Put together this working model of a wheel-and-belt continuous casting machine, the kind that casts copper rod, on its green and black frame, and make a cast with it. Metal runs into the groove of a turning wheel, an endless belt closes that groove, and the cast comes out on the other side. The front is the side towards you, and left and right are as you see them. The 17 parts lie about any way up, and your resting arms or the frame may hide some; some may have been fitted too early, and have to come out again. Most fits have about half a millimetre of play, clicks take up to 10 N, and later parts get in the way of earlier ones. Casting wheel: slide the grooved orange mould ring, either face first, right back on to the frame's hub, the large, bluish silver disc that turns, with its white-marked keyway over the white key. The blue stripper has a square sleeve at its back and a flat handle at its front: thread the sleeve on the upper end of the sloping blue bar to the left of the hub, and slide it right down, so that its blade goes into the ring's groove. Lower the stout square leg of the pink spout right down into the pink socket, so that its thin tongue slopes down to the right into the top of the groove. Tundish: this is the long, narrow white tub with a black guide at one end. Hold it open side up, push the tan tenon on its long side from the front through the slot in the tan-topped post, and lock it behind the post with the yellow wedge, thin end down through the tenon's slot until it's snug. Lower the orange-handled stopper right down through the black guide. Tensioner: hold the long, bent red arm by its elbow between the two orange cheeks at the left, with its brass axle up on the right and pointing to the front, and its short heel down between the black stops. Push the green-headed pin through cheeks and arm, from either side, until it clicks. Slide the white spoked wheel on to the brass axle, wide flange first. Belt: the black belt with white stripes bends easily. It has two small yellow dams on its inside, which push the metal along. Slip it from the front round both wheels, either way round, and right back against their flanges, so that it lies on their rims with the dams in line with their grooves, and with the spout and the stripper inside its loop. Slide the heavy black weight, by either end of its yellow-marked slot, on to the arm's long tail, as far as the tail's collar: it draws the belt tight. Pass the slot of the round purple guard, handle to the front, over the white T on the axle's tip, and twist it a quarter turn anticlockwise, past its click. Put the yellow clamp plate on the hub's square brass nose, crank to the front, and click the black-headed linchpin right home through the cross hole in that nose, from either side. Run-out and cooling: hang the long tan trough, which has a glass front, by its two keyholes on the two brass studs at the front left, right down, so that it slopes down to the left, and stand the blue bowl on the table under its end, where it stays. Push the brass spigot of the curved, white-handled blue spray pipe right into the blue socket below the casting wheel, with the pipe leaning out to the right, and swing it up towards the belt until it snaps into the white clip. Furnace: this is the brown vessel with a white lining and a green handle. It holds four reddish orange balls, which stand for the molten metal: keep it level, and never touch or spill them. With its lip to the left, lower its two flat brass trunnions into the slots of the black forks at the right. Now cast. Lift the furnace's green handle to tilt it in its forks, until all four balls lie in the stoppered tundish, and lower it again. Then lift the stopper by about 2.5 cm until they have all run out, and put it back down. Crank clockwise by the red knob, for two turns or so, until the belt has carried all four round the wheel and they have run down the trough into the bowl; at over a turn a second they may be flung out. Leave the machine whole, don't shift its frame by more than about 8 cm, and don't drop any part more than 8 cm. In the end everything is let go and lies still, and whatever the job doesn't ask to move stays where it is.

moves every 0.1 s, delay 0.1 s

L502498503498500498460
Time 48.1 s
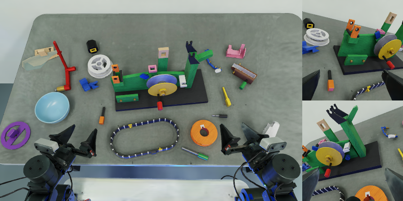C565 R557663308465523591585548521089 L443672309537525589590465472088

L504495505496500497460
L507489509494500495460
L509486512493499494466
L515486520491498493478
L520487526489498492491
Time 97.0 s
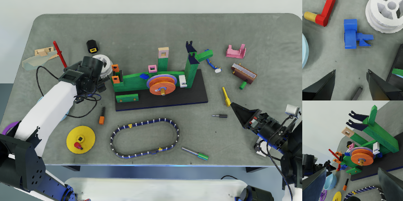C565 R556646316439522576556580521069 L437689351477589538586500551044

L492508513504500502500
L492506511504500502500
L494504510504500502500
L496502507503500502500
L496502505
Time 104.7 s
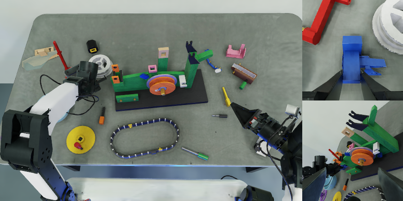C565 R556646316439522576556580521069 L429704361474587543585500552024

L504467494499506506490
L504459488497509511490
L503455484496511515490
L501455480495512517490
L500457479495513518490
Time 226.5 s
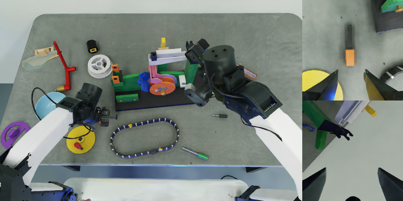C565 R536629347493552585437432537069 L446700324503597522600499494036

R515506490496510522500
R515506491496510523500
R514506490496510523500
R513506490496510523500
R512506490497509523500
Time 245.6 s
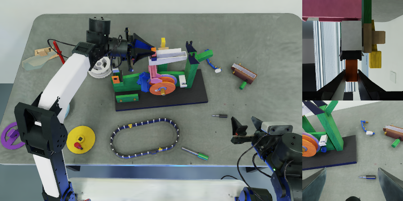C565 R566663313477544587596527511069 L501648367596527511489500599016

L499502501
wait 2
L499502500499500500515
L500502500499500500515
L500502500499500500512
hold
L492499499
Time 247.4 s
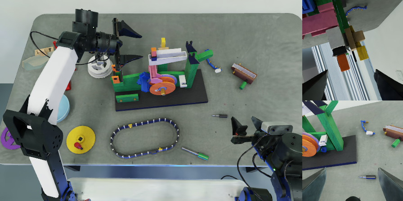C565 R566663313477544587596527511069 L490646369587545522494466594066

L490508510517501517500
L487515514516501518500
L486519517515501519500
L482522520514501519500
L480523521514501519500
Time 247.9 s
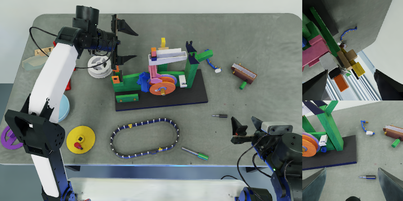C565 R566663313477544587596527511069 L484652375574559532508445583066

L478523521513501520500
L476523522512501521500
L475523521511502521500
L474524520511503522500
L473523519510503522500
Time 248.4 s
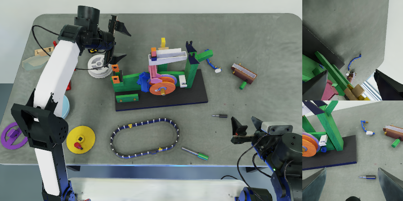C565 R566663313477544587596527511069 L474662384556572542528436572066

L472521518509503522500
L472520517508504522500
L471520516507504523500
L471520515506505523500
L470520515506505523500
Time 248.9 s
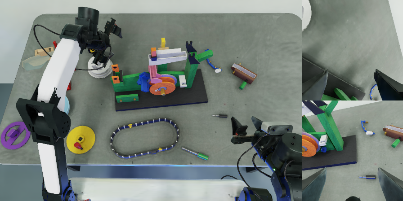C565 R566663313477544587596527511069 L462672391534581548552441562066

L470519515505506523500
L470518516505506523500
L471518516505507523500
L471518516505507523500
L471518519506508523500
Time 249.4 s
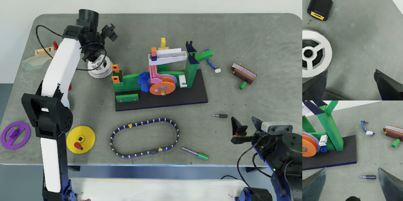C565 R566663313477544587596527511069 L450680398512585552575458551066

L472520520505508523500
L472522520505508523500
L473521519505508522500
L475519519504508520500
L477517517503506518500
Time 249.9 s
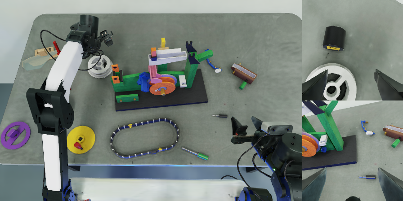C565 R566663313477544587596527511069 L438690406492581558590481538066

L481515514502505515500
L485511511502504512500
L488510509502503510500
L490509507501502509500
L491507506501502507500
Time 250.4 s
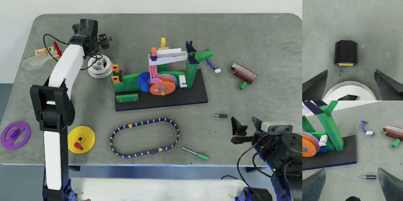C565 R566663313477544587596527511069 L432695410483578560595496532066

L493507506501501504500
L495507507
L496508507
L497507507
L498503506
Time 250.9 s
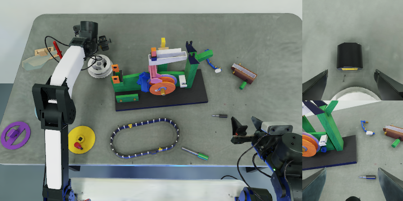C565 R566663313477544587596527511069 L431699412481577561595499531066

L498501504
L498500503
L498501502
L498501502
L499501502
L499501502
L499501502
L499501502
L499501501
L499501501
L499501501
L499501501
L499502501
L498501501
L498501501
hold
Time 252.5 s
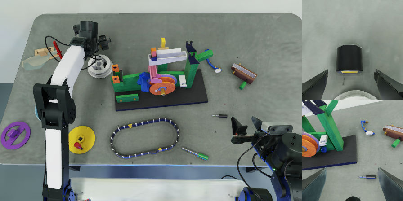C565 R566663313477544587596527511069 L430699413481577561595499531066

L499501501
L499502501
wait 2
L497508505
L494514510
L493517512
L494513511
L497509510
L499506508
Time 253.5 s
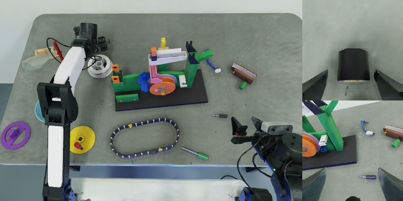C565 R566663313477544587596527511069 L427706417480577561595500532066

L500506506
L500506505
L500506505
L499506505
L499506505
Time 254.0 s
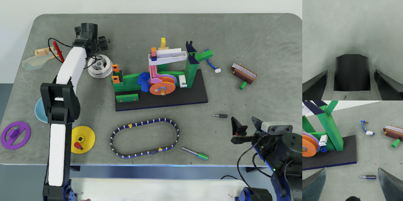C565 R566663313477544587596527511069 L427708420480576562595499532066

L500505502500500500460
L501503500500500500460
L501500500500500500460
L500499500500500500460
L500500500500500500460
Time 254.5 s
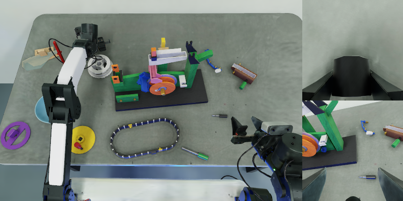C565 R566663313477544587596527511069 L427709420480576562595499532046

L500500500500500500460
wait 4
L500486505503500500490
L499472509507499500490
L498460514511499500490
L498449519515499500490
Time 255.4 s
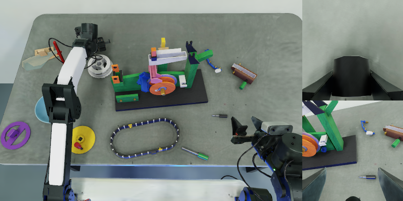C565 R566663313477544587596527511069 L427709420480577561595500532046

L492438511515497501490
L486432500513494501490
L480436489511492501490
L477446482510490501490
L476455479509490501490
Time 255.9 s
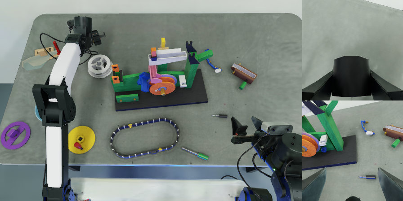C565 R566663313477544587596527511069 L422693415476573564593498537046

L484463490509492501490
L489462489510493501490
L491461481510493502490
L492460473510493502490
L493461487511494502490
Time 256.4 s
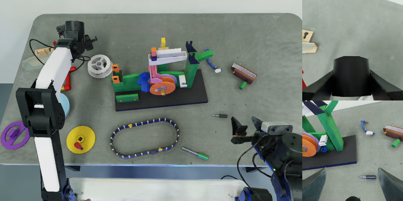C565 R566663313477544587596527511069 L417688402470574561589500545046

L499464487511496502490
L505467480510497503490
L508468471508497503490
L505467485510497503490
L502469485511496503490
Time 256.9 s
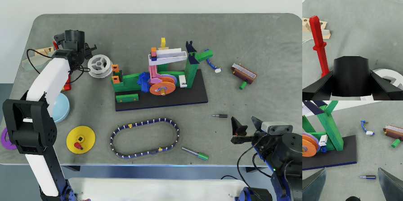C565 R566663313477544587596527511069 L420684389468572561589501546046

L501473478510496503490
L502475470509495504490
L502474482510496503490
L500475483510496503490
L499478477510496503490
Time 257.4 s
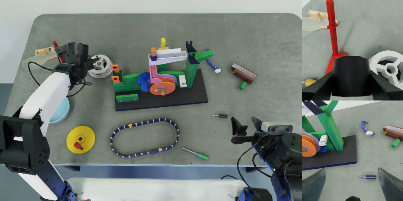C565 R566663313477544587596527511069 L422682375465570562588503547046

L498480470509496503490
L498480481509496502490
L497482482510496503490
L496484477510496503490
L496487470509496504490
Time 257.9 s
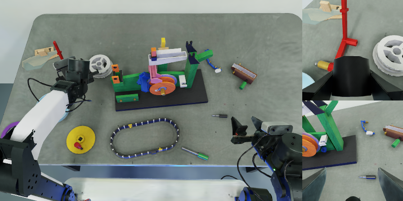C565 R566663313477544587596527511069 L422684360463569562588505547046

L495484481510496503490
L499489484509495501490
L503494482509494500490
L505500476508494499490
L501495486508495500490
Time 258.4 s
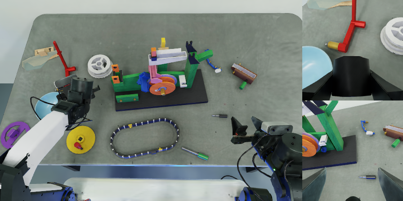C565 R566663313477544587596527511069 L425689345462569561587505549046

L508496499507493497490
L518499506507491495490
L524505506505491493490
L517501506505492495490
L510499507506492497490
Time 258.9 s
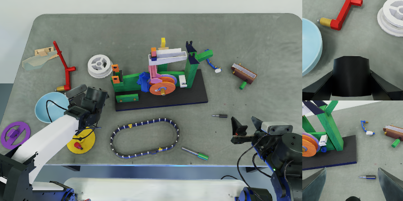C565 R566663313477544587596527511069 L433697342463574557584500554046

L507498507506493498490
L506498507506493499490
L504495508506494500490
L503493508507495500490
L499489508507496501490
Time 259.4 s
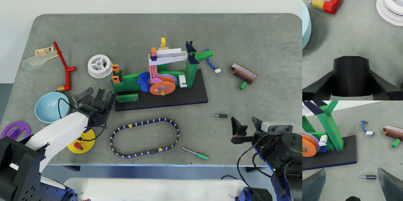C565 R566663313477544587596527511069 L438703342464577553582498558046

L497489509507496502490
L496492509507496502490
L496493509507497502490
L496493509508497502490
L496493508507497503490
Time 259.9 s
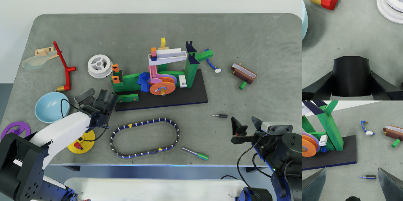C565 R566663313477544587596527511069 L438705342464576554581497559046

L496491508507497503490
L495488508507497503490
L495486508507497503490
L494486508507497503490
L494486508507497503490
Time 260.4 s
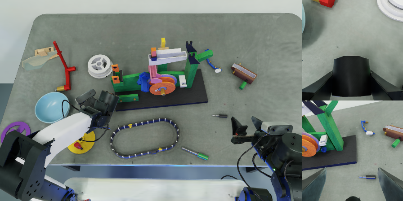C565 R566663313477544587596527511069 L439706342465577554581497558046

L494486508507497503490
L494486508506497503490
L494486508506497503490
L494490507506497504490
L495494507505496505490
L494495508505496505490
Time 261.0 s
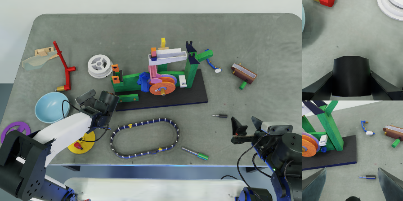C565 R566663313477544587596527511069 L438708342463577553581498559046

L494494508505496505490
L495491509506497504490
L495491509507497504490
L497493506505498503490
L499495504503498501490
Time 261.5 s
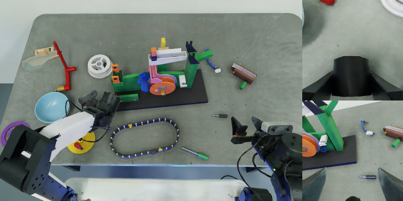C565 R566663313477544587596527511069 L438709343461575553580500559046

L499496502502499501490
L500499500500500500490
L502501499499500499490
L503502498
L503502498
L502501499
L502501499
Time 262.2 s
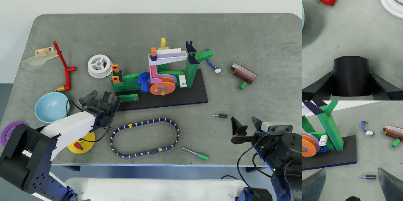C565 R566663313477544587596527511069 L438709343460575553580500560046

L503501499
L503501499
L503501499
L503501499
L503501499
L502501498499501499521
L502501499499501499521
L502501499499501499518
L498499499
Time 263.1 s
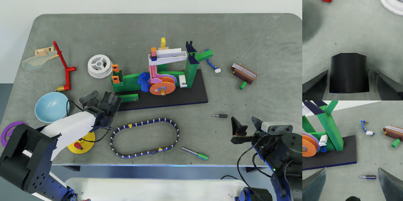C565 R566663313477544587596527511069 L439710342463577552581499559065

L500493496
L503487492
L506477488500500501484
L507470486499499501484
L495467500493502501491
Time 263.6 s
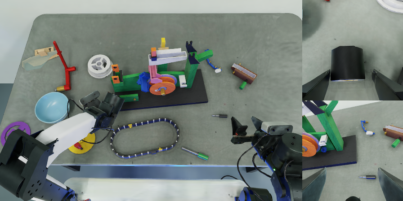C565 R566663313477544587596527511069 L443704338464578551582500558051

L484468515488505500500
L472467522485509498500
L469467521484513497500
L465464517485515496500
L464463514487516495500
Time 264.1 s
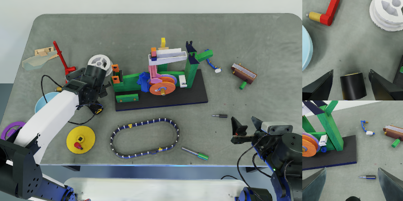C565 R566663313477544587596527511069 L433687349475589539588504547050

L468478517487515495500
L474494522487513496500
L480504520488511497500
L479508519490510496500
L476511521491509495500
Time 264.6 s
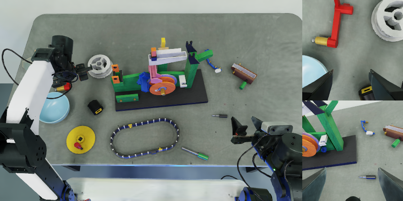C565 R566663313477544587596527511069 L421683360489596526595502531050

L475513521491508495500
L474515517492508495500
L476515514493508494500
L478514511494507494500
L486509505496504496500
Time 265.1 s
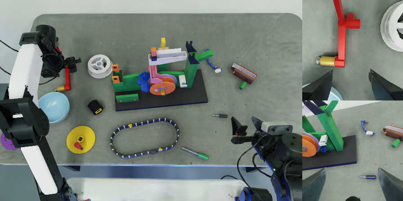C565 R566663313477544587596527511069 L409691370500599515598496521050

L491509502497503498500
L493510503498503498500
L492511503499503498500
L491510502
L492506503500501499500
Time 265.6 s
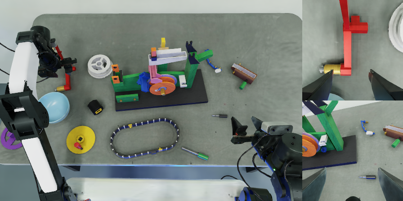C565 R566663313477544587596527511069 L406695371504599512598493518050

L496507502
L498507501
L498508501
L498508501
L499506501
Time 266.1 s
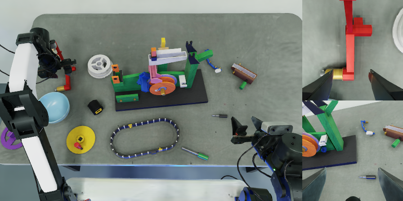C565 R566663313477544587596527511069 L406698372505599512598493518050

L499503500
L498502499
L498502499
hold
hold
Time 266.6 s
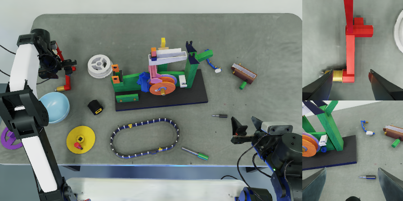C565 R566663313477544587596527511069 L406699372505599512598493518050

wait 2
L499508500500501499483
L499516500500501499483
L500520501500501499491
L500517503
L500513503
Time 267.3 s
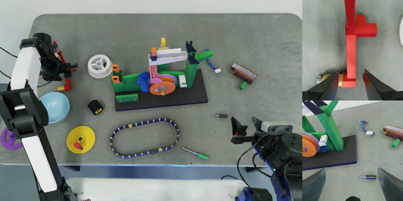C565 R566663313477544587596527511069 L406705372507599511598492517034

L500511502
L500509502
L501508502
L501508501
L500508501
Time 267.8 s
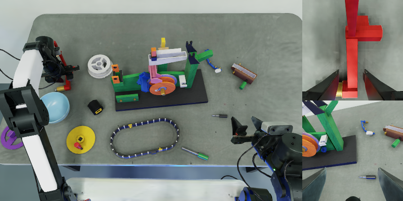C565 R566663313477544587596527511069 L405709373507599512598491517034

L500508501
L500505501501500500466
L500502501501500500466
L500500501500500500480
L499499501500500501487
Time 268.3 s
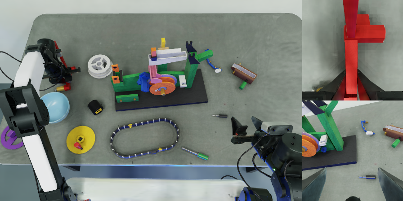C565 R566663313477544587596527511069 L406712373507599512598491517014

L499499500500500501487
L499499500500500501487
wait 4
L500490500
L500481500
L509471500500496498490
L518465501500491496490
L531458498499486493490
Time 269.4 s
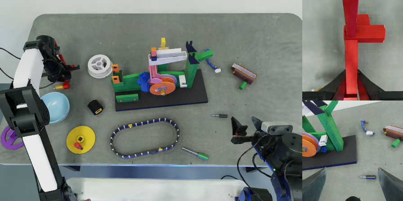C565 R566663313477544587596527511069 L408705373507599510597491521014

L539452496499482490490
L543452491497480489490
L542454488496479489490
L541458485495478489490
L540459484494478489490
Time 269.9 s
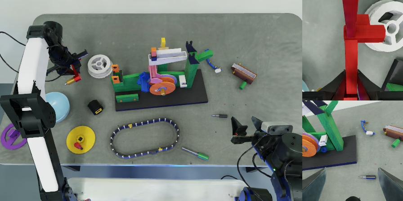C565 R566663313477544587596527511069 L426686369517598508586481548014

L538461486495478489490
L536464487496478489490
L534468490497478489490
L533469493497479488490
L532471495497479488490
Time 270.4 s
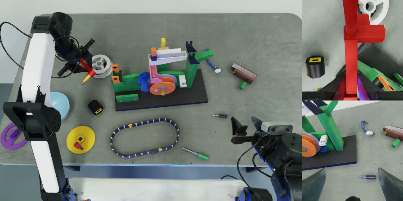C565 R566663313477544587596527511069 L443672365529595509563474573014

L532471494497479487490
L531471494496480487490
L531471495496480486490
L530474494495481486490
L530475493494482485490
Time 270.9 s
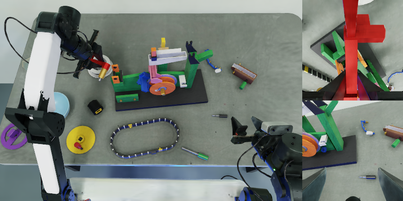C565 R566663313477544587596527511069 L457662363541590513533472590014

L529478494492483484490
L528481495491484484490
L525486496490486484490
L523488497490487484490
L519492498490490486490
